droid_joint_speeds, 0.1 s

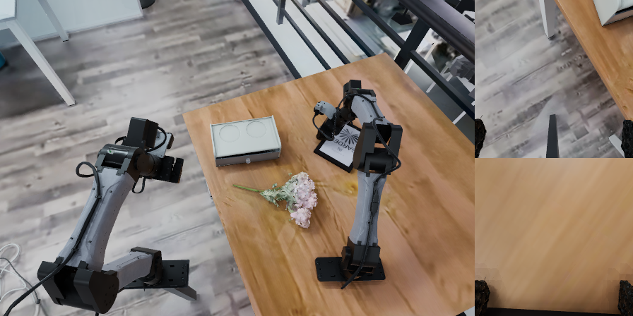R joints -8 144 122 -59 -19 -59, 522 -316 16, 19 30 -94, 79 -61 -3, 89. L joints -11 68 70 -68 1 0, 256 245 220, 39 -9 -91, -22 -98 1, 94. Camera -143 29 952, 51 0 -86, -2 -100 -2

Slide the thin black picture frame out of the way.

[-0.17, -0.16, -0.29, 0.11, -0.01, -0.01, 0.04, 0.00, 0.00, 0.00, 0.00, 0.00, 0.00, 0.00]
